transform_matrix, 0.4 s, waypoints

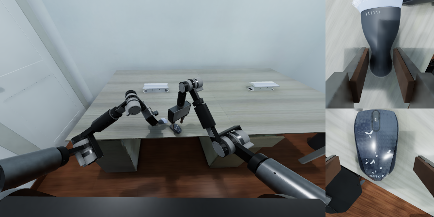R 603 -97 65, 2 2 -100, 59 -81 0, 74. L 617 47 66, 20 -37 -91, -88 -47 0, 24. Base. Head 0 42. Camera 131 -1 625, 75 0 -66, 1 -100 0
right matrix: 0.805 0.593 0.022 0.603 0.593 -0.805 0.016 -0.097 0.027 0.000 -1.000 0.065; gripper: 0.074
left matrix: 0.431 -0.880 0.200 0.617 -0.798 -0.475 -0.371 0.047 0.422 0.000 -0.907 0.066; gripper: 0.024
base: 0.000 0.000 0.000
head: 0.000 0.730

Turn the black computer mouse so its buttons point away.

right matrix: 0.805 0.593 0.004 0.604 0.593 -0.805 -0.001 -0.091 0.003 0.003 -1.000 0.055
left matrix: 0.096 -0.994 0.049 0.617 -0.903 -0.107 -0.417 0.058 0.420 -0.004 -0.908 0.067; gripper: 0.017
base: 0.000 0.000 0.002
head: 0.000 0.729
